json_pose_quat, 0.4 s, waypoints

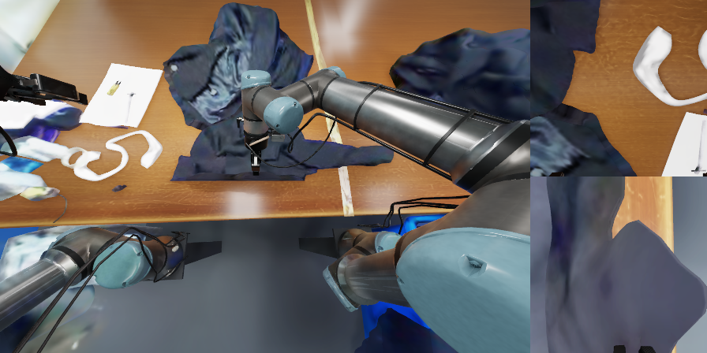R 289 15 148, -44 3 -90, -89 4 44, 11. L 364 442 422, 48 -1 -88, 0 100 -2, 88. Camera 51 7 744, 34 -4 -94, -4 -100 3
{"right": {"position": [0.289, 0.015, 0.148], "rotation": [0.156, 0.671, -0.706, -0.167], "gripper": 0.011}, "left": {"position": [0.364, 0.442, 0.422], "rotation": [0.246, -0.002, 0.969, -0.007], "gripper": 0.088}}

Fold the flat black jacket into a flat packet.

{"right": {"position": [0.324, 0.013, 0.147], "rotation": [0.194, 0.661, -0.694, -0.211], "gripper": 0.000}}
